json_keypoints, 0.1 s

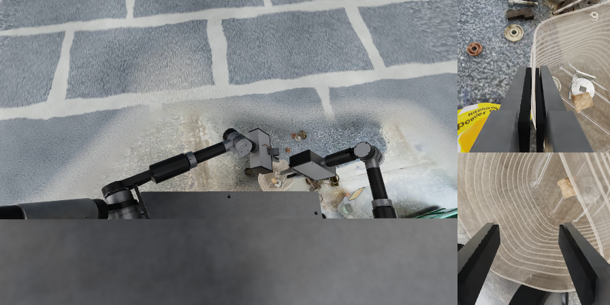R 379 -227 146, -3 60 -80, -18 -79 -58, 35. L 446 -196 137, 0 -65 -76, -100 -1 1, 2. Base. Camera 146 0 984, 36 0 -93, 0 -100 0
{"right": {"points": [382.7, -298.8, 242.5, 384.1, -205.5, 162.1, 374.2, -249.1, 130.2]}, "left": {"points": [446.1, -118.0, 227.7, 434.6, -196.3, 136.9, 456.5, -196.2, 136.7]}, "base": [0.0, 0.0, 0.000]}

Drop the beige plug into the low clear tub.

{"right": {"points": [380.2, -299.1, 256.7, 380.2, -206.6, 175.7, 370.6, -249.6, 144.5]}, "left": {"points": [446.1, -118.0, 227.8, 435.5, -196.2, 136.8, 455.5, -196.1, 136.6]}}
